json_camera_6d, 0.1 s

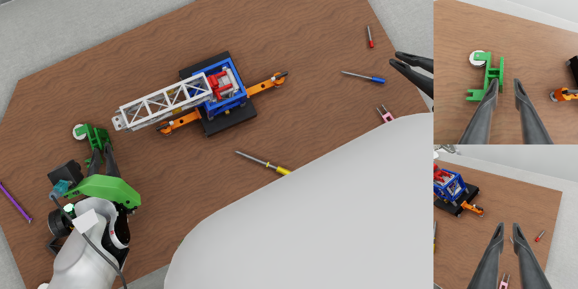R 241 -110 673, -71 -51 49, 65 -74 16, 10. L -169 11 759, -15 -78 61, 89 -38 -26, 17. Camera 817, 0 -17 -99
{"right": {"position": [0.241, -0.110, 0.673], "rotation": [-0.279, -0.430, -0.859, 0.647, -0.745, 0.163], "gripper": 0.010}, "left": {"position": [-0.169, 0.011, 0.759], "rotation": [-0.433, -0.499, -0.750, 0.888, -0.379, -0.261], "gripper": 0.017}}

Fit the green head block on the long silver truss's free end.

{"right": {"position": [0.244, -0.112, 0.673], "rotation": [-0.281, -0.421, -0.862, 0.647, -0.747, 0.153], "gripper": 0.010}, "left": {"position": [-0.170, 0.010, 0.761], "rotation": [-0.425, -0.505, -0.751, 0.893, -0.372, -0.255], "gripper": 0.017}}
